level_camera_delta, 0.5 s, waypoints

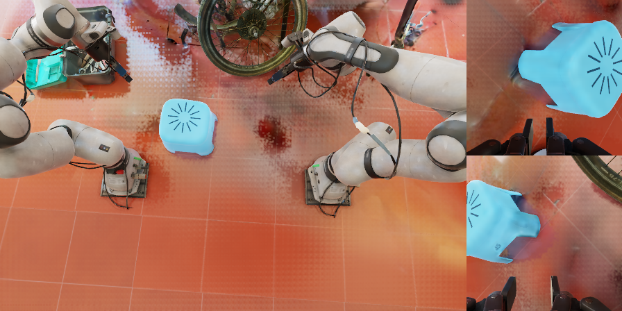R 168 919 533, -62 78 -12, 56 54 62, 40. L -416 926 541, 46 82 -34, 58 -57 -58, 18. Camera 1201, 1 97 23, 100 -1 0

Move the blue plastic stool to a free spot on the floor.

R357602397505469538499 L517584444474538457501
